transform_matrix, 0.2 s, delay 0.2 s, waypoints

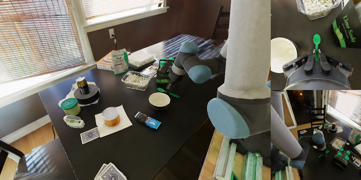R 407 -131 46, 26 0 -97, 1 -100 1, 11. Camera 162 471 555, 51 -60 -62, -79 -60 -7
matrix: 0.966 0.008 0.259 0.407 0.009 -1.000 -0.003 -0.131 0.259 0.005 -0.966 0.046; gripper: 0.011

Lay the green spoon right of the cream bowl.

matrix: 0.967 0.010 0.254 0.404 0.010 -1.000 0.000 -0.131 0.254 0.003 -0.967 0.028; gripper: 0.003
